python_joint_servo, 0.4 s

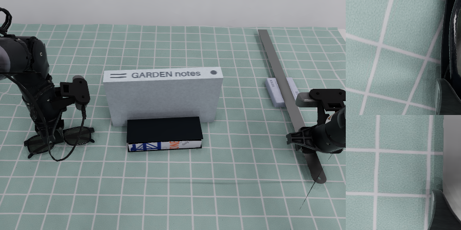R joints 3 101 -50 3 22 -1, 362 -277 24, 37 1 -93, 3 -100 0, 29. L joints -6 115 -81 -2 61 70, 378 281 27, -5 -1 -100, -95 -32 5, 19. Camera 12 34 552, 63 -2 -78, 0 -100 2
right.servo_j([0.058, 1.760, -0.879, 0.054, 0.386, -0.020])
right.gripper.move(0.029)
left.servo_j([-0.109, 2.003, -1.411, -0.035, 1.067, 1.215])
left.gripper.move(0.019)

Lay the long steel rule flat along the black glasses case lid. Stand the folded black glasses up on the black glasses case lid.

right.servo_j([0.052, 1.731, -0.885, 0.069, 0.411, -0.052])
right.gripper.move(0.015)
left.servo_j([-0.109, 1.993, -1.421, -0.034, 1.087, 1.214])
left.gripper.move(0.013)
